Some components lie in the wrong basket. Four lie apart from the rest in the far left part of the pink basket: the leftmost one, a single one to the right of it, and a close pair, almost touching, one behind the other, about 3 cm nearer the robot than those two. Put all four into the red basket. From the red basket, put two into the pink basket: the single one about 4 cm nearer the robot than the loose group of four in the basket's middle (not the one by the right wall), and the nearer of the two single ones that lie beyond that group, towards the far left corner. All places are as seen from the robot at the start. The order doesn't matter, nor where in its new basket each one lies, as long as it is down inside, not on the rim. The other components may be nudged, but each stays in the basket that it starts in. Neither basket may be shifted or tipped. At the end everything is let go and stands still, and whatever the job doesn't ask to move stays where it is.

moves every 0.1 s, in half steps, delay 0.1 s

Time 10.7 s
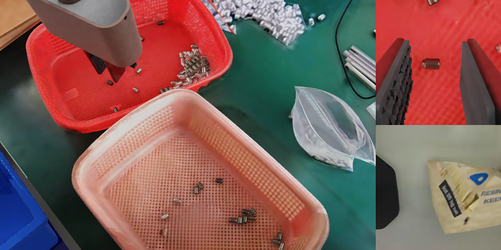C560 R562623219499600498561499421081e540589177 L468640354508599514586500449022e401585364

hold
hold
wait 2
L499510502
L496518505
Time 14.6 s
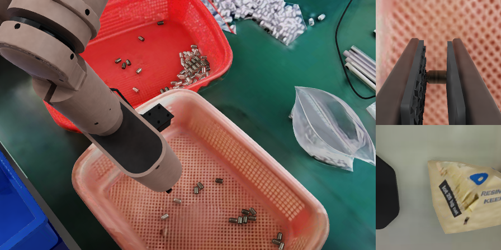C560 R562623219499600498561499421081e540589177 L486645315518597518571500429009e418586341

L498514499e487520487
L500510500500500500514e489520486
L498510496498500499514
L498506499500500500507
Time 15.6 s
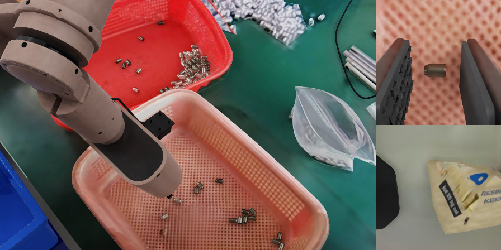C560 R562623219499600498561499421081e540589177 L485647315518596519570501429022e418587338

L550456492
L588452487
L598472482
L592496482
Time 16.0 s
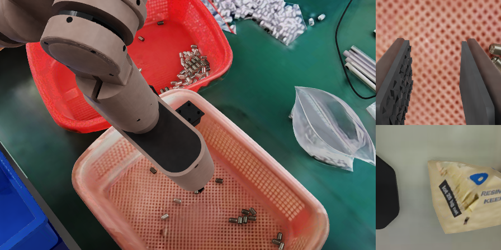C560 R562623219499600498561499421081e540589177 L500639314519596519570500429022e425579333

L563508487
L534510489
L519510495
L511510496
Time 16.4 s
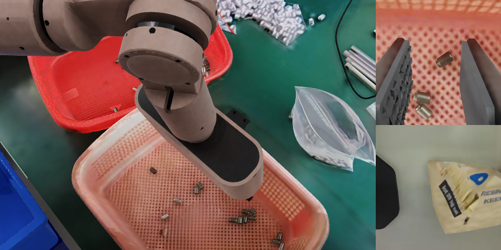C560 R562623219499600498561499421081e540589177 L509642311518597518571500429022e431573326

L504508498
L502506501
L500502500
hold
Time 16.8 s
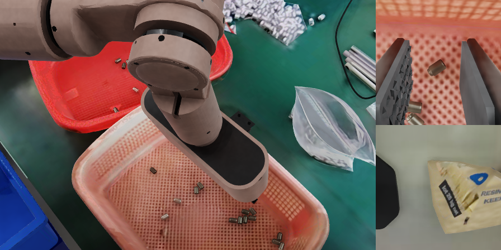C560 R562623219499600498561499421081e540589177 L510643312519597518571500429022e431573325

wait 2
L500510500
L500520500
L498522499
L498518499
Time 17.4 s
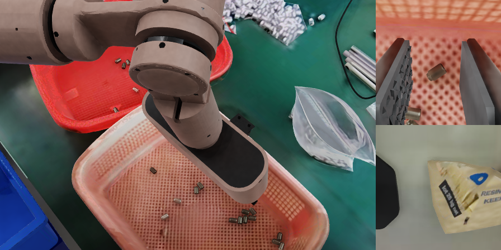C560 R562623219499600498561499421081e540589177 L510645312519596519571500429022e431574324

L498514499
L500512500
L500508500
L500504500
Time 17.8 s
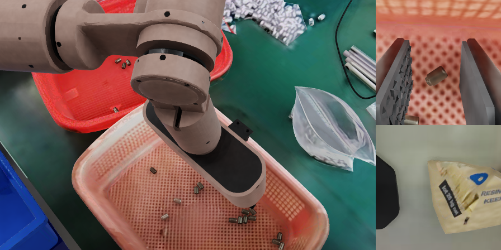C560 R562623219499600498561499421081e540589177 L510648312519596519571500429022e430575324

L500502500500500500495
L500500500500500500495
L500500497500502500493
L500500500500500500493
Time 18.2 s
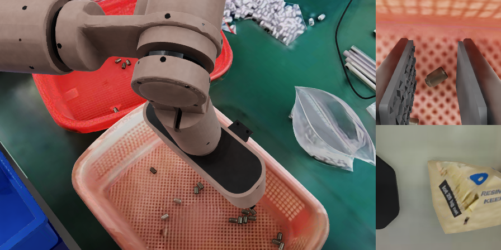C560 R562623219499600498561499421081e540589177 L510648312519596519570500429016e430575324

L500500500500500500493
L500500500500500500494
L500500500500500500495
L500500500500500500495
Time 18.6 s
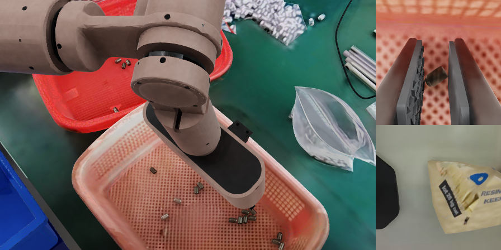C560 R562623219499600498561499421081e540589177 L510648311519596519570500429011e430575324

L500486500500500500495
L500470500500500500506
L496436507
L493408515
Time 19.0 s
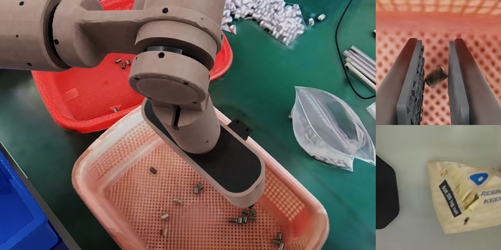C560 R562623219499600498561499421081e540589177 L509642311518597519570501428011e431573327

L478408552497502500500
L463416581
L450448609496504505500
L445472615494508508500
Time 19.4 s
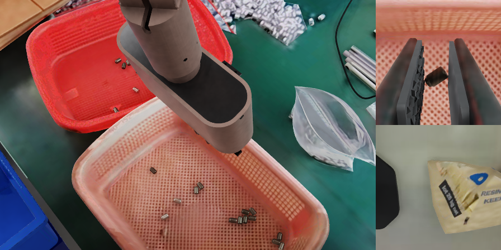C560 R562623219499600498561499421081e540589177 L502625325518597516567500426011e428570340

L441498623494506508500
L440514621494504508500
L443544611495502506500
L450568599
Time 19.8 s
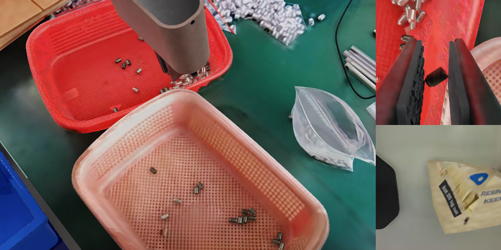C560 R562623219499600498561499421081e540589177 L491628348513598511564500423011e418572355

L466574560
L481572526
L493550505
L496532502
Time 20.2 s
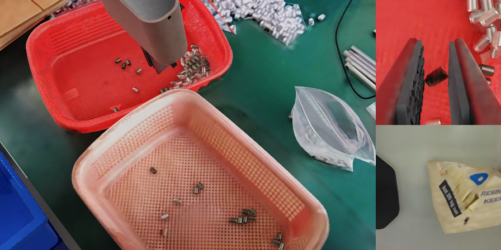C560 R562623219499600498561499421081e540589177 L486642356513599510564500423011e410578360

L500518500
L500512500
L500508500500502500514
L500510500499502502512
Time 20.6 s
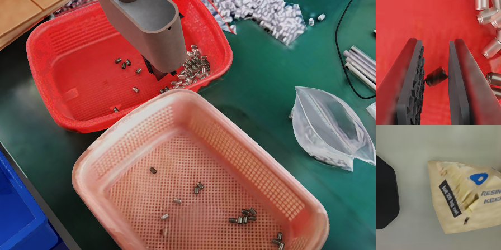C560 R562623219499600498561499421081e540589177 L487644356513599511564500423018e410580360

L500506500499500502505
hold
hold
hold
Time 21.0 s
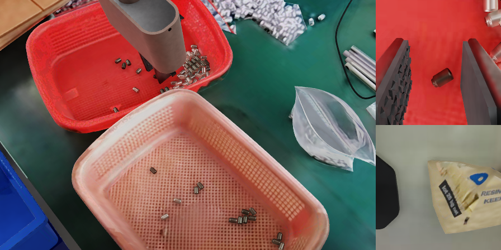C560 R562623219499600498561499421081e540589177 L486645357512599510564500423023e409579360

hold
L497486503
L496470507
L484460541
L473452574
L469474583
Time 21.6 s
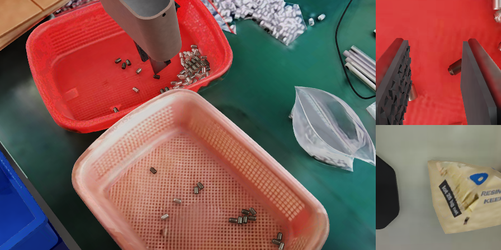C560 R562623219499600498561499421081e540589177 L484640361512599510563501422023e408578363

L472498575
L481512552
L488514531
L492512516e485496516
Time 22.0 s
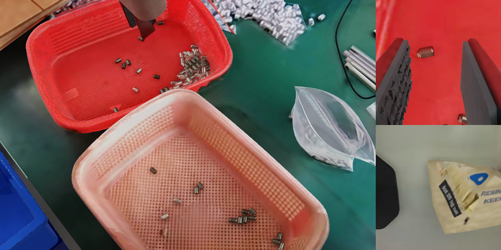C560 R562623219499600498561499421081e540589177 L479638375512599511564501423023e403576369

L495510509e489494514
L495508506
L500504503
hold
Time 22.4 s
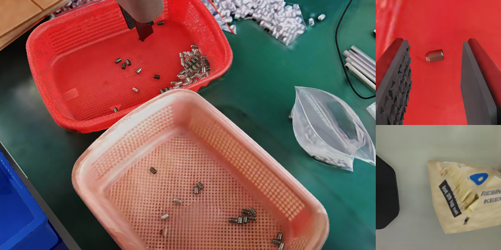C560 R562623219499600498561499421081e540589177 L479640376512599510563500422023e401575371

hold
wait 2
L500510500
L499520502
L502520501
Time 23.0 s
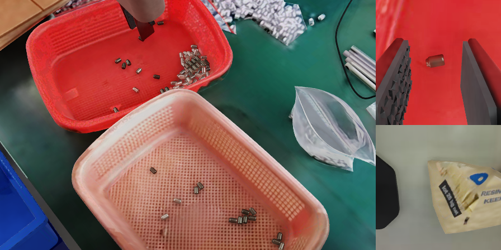C560 R562623219499600498561499421081e540589177 L479642376512599510564500423023e401576371

L500520500
L500514500
L498512499
L500508500
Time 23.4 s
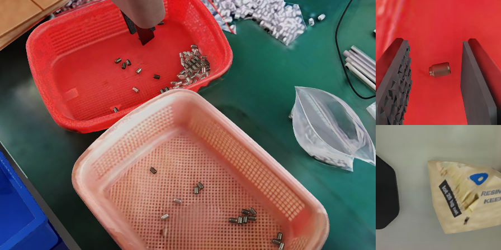C560 R562623219499600498561499421081e540589177 L479645377512599510564500423023e401577370

L500504500
L500502500500500500495
L500500500500500500495
L500500500500500500493
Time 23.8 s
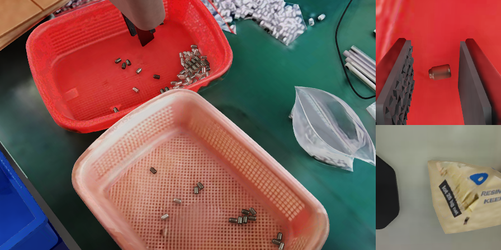C560 R562623219499600498561499421081e540589177 L479646377512599510564500423019e401577370

L500500500500500500493
L500500500500500500493
L500500500500500500494
L500500500500500500495
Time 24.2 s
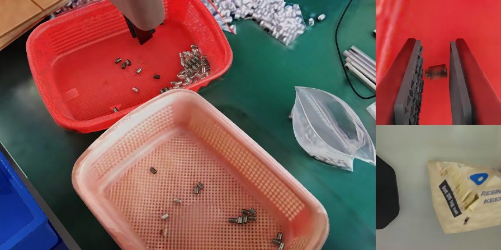C560 R562623219499600498561499421081e540589177 L479646377512599510564500423010e401577370

L500500500500500500495
L500500500500500500495
L500486500500500500495
L498472499500500500506
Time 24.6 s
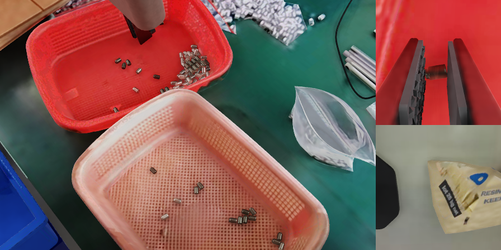C560 R562623219499600498561499421081e540589177 L478645377512599510564500423010e401576370

L502444481
L508418465
L515420427
L519434397
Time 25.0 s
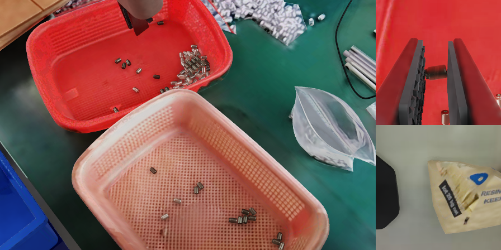C560 R562623219499600498561499421081e540589177 L479632369511599511565501424010e405573369

L523454377
L522470371
L523488367
L523502367
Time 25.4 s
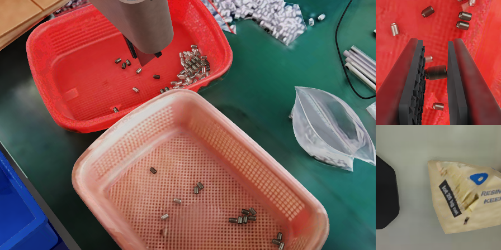C560 R562623219499600498561499421081e540589177 L484625344512599511565501424010e415572359

L521520370
L521532370
L517558385
L514576400
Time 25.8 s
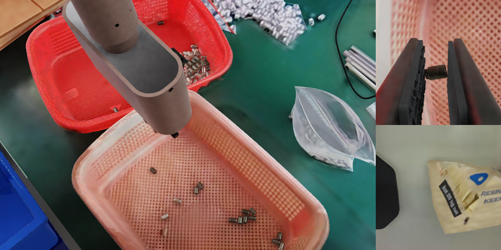C560 R562623219499600498561499421081e540589177 L488631318513599510564500423010e423576345

L506576435
L502566466
L500546487
L498528496
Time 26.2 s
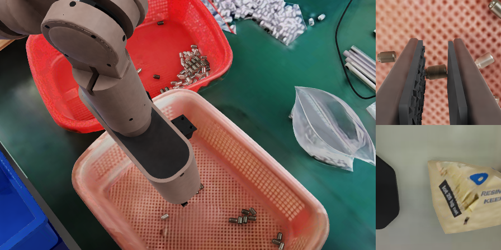C560 R562623219499600498561499421081e540589177 L489645309512599510564500423010e423581337

L498518499
L500512500
L500508500500500500514
L500508500500500500512e492514491
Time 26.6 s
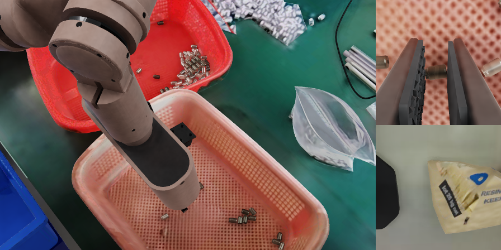C560 R562623219499600498561499421081e540589177 L490647309512599510564500423017e422583336

L499504502e494512492
L498502499
hold
hold
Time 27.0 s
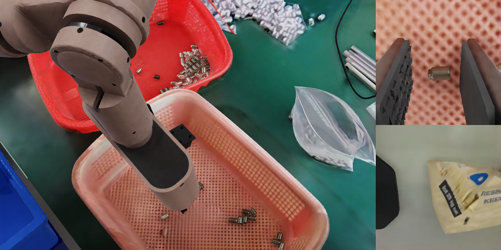C560 R562623219499600498561499421081e540589177 L489648310512599511564500423022e422583335

L504482501
L508464499
L541462500
L570464503
L561482501
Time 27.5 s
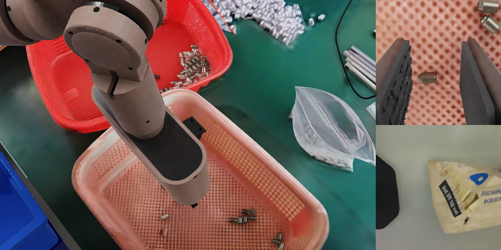C560 R562623219499600498561499421081e540589177 L494643310511599510564501423022e425580333

L540502499
L523510498
L514512499
L506508499
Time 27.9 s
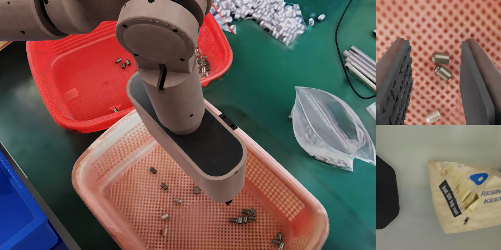C560 R562623219499600498561499421081e540589177 L503643309512599510564500423022e430574329

L501506498
hold
hold
hold
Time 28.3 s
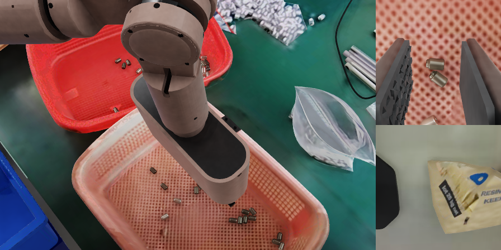C560 R562623219499600498561499421081e540589177 L503643309512599510564500423022e430574328

hold
L500510503
L500518503
L500520500
L500520500
L500516500
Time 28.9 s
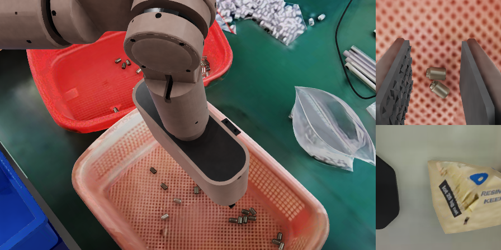C560 R562623219499600498561499421081e540589177 L503647310512599510564500423022e429575328

L498512499
L498508499
L500504500
L500502500500500500495
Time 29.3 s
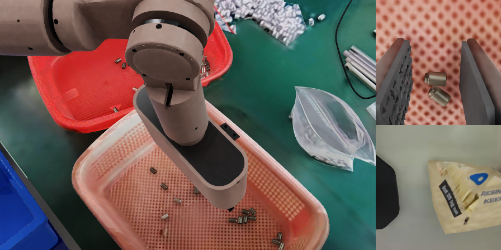C560 R562623219499600498561499421081e540589177 L503648310512599510564500423022e429576328

L500500500500500500495
L500500500500500500493
L500500500500500500493
L500500500500500500493
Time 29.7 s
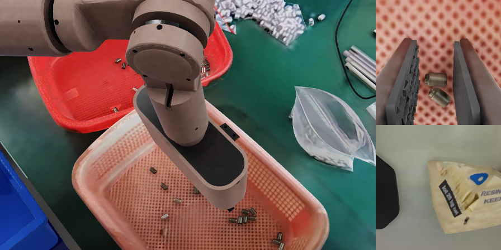C560 R562623219499600498561499421081e540589177 L503649310512599510564500423013e429576327

L499500502500500500495
L500500500500500500495
L500500500500500500495
L500500500500500500495
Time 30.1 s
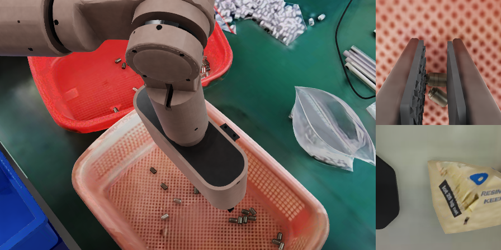C560 R562623219499600498561499421081e540589177 L503648310512599510564500423009e429576327

L500500500500500500506
L500484500
L500468500
L494430508
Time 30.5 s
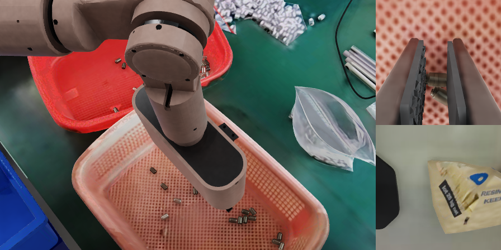C560 R562623219499600498561499421081e540589177 L503646310512599511563501423009e429574329

L489396514
L467390537500500497500
L446390557501500496500
L423422582505498494500
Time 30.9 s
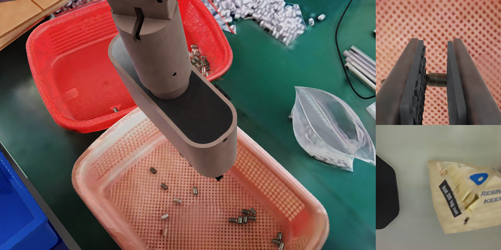C560 R562623219499600498561499421081e540589177 L497627314512599510563500422009e429571336

L410450592506500492500
L401492600505500494500
L401522600505498494500
L411562587504496495500
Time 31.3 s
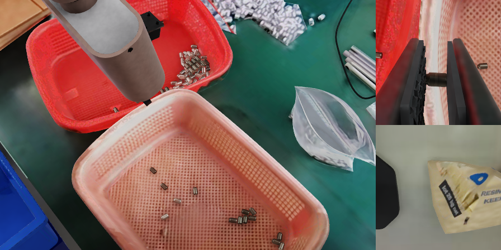C560 R562623219499600498561499421081e540589177 L477620334518597515563500422009e414576356

L420590576e387558563
L447598549e410548538
L470592527
L487566510
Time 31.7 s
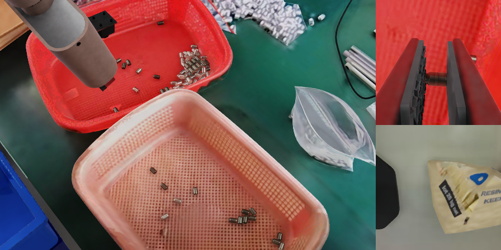C560 R562623219499600498561499421081e540589177 L466638345520597515564499423009e397586365

L492540504
L497522500
L498516499
L500512500500500500514
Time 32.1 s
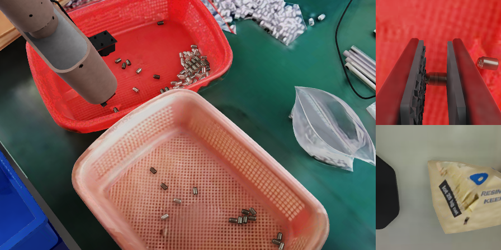C560 R562623219499600498561499421081e540589177 L466643345520597515564499423009e394589365

L500508500500500500513
L500504500502500501505
hold
hold
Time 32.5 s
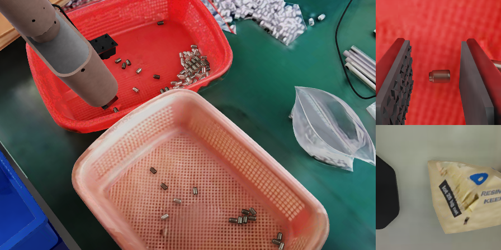C560 R562623219499600498561499421081e540589177 L465645346519597516564500423022e393590364

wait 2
L500484500
L500466500
L508430494
L517400485
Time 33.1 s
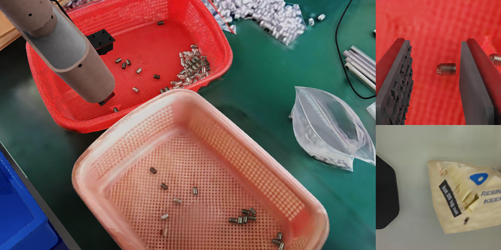C560 R562623219499600498561499421081e540589177 L465639345517597516564501423022e398586364

L548400454498512499500
L572418427497520500500
L584450413497530503500
L585472412498538506500
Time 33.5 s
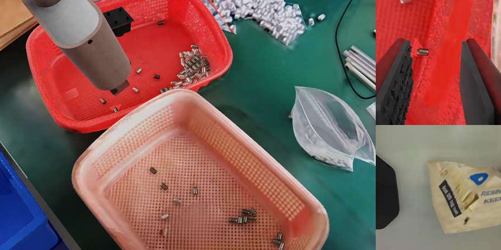C560 R562623219499600498561499421081e540589177 L478622333519597512554500416022e413576358

L583494410496540507500
L583508410496540507500
L582538412498528506500
L578560414497518503500
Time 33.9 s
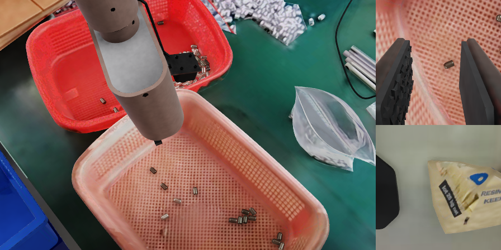C560 R562623219499600498561499421081e540589177 L495624316516599505530500404022e425570346

L549576440499510502500
L524584468
L506564489
L500540497
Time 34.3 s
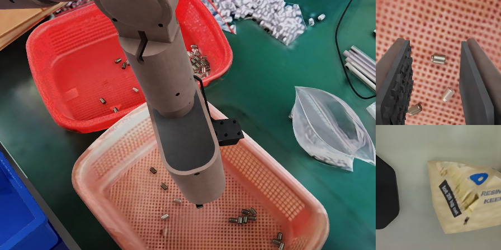C560 R562623219499600498561499421081e540589177 L502640308515599504526500403022e429572336

L498522499
L500514497
L498512499
L500510500
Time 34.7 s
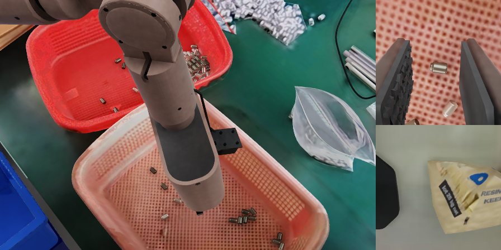C560 R562623219499600498561499421081e540589177 L502642308516599504525499403022e428574335

L500506500
hold
hold
hold
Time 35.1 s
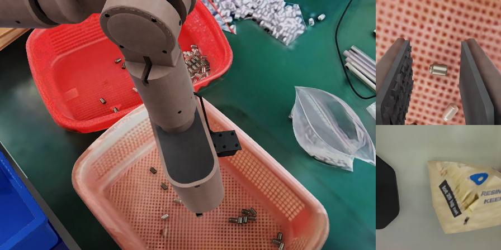C560 R562623219499600498561499421081e540589177 L502643308516599504525500403022e428575335

L498508499
L495518496
L495522496
L497520497
L497516500
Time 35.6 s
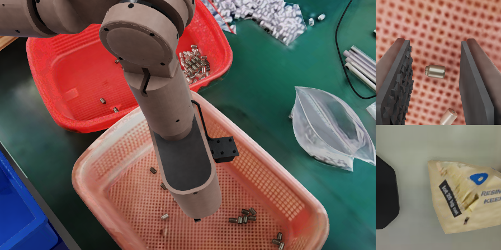C560 R562623219499600498561499421081e540589177 L501646307516599504525500403022e427576335

L499512502
L500508500
L500504500e496510489
L500502500500500500495e496510489
